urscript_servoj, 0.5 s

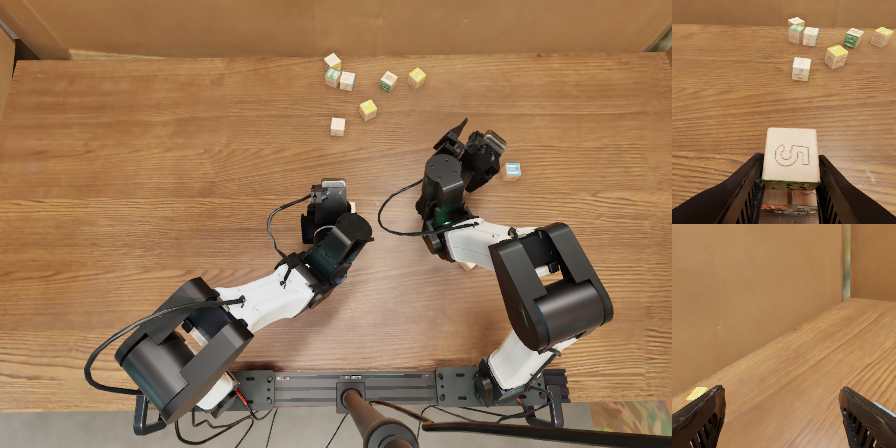R joints 19 106 41 52 54 23, 449 -241 159, 82 -57 -10, -58 -79 -22, 72. L joints -46 95 38 20 -40 -27, 349 41 100, 89 -1 -46, 1 -100 2, 29. Camera 26 37 893, 32 -1 -95, -1 -100 0
servoj([0.3250, 1.8477, 0.7211, 0.9084, 0.9419, 0.4023]) # right
rq_move(67) # right
servoj([-0.8027, 1.6651, 0.6630, 0.3557, -0.7044, -0.4640]) # left
rq_move(179) # left

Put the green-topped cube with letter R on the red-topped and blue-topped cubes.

rq_move(65) # right
servoj([-0.8009, 1.6608, 0.6631, 0.3600, -0.6950, -0.4573]) # left
rq_move(198) # left
